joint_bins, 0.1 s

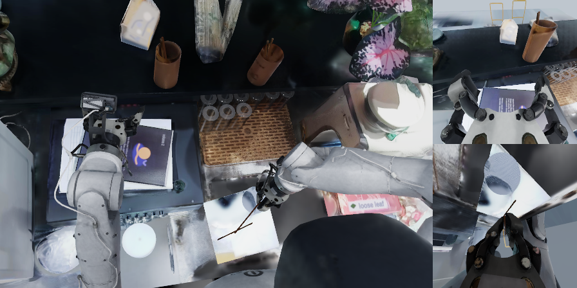R joints 38 -56 -60 -111 128 42 -2, 310 -165 101, -17 20 -97, -75 -66 -1, 3. L joints 72 -84 -92 -116 76 -5 -52, 561 236 295, 95 -16 -27, -16 -99 2, 120. Camera 163 188 1072, 33 -23 -92, -13 -97 20

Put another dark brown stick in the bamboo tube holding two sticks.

137 127 131 122 127 128 123 0 128 128 128 128 128 128 128 255
